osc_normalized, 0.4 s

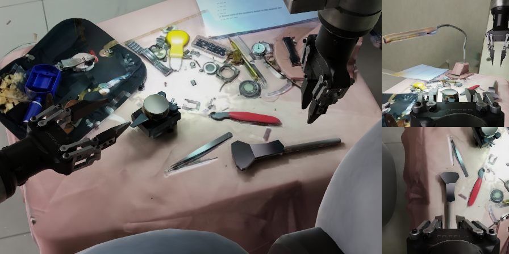R 441 -108 98, -1 10 -100, 100 -5 -1, 25. L 511 159 92, 41 -90 -14, -91 -42 0, 52. Camera -71 226 848, 57 -18 -80, -27 -96 2

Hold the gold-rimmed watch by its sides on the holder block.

done
